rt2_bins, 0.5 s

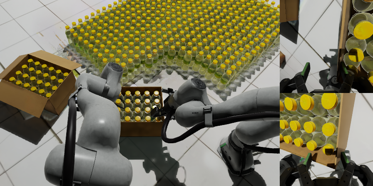R 168 32 181, 5 41 -91, -12 -90 -41, 80. L 264 360 197, -7 41 -91, -18 -90 -40, 80. Camera -321 247 1191, 55 -12 -82, -19 -98 2

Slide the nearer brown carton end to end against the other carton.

0 128 136 128 128 127 123 32 133 135 128 129 128 123 31
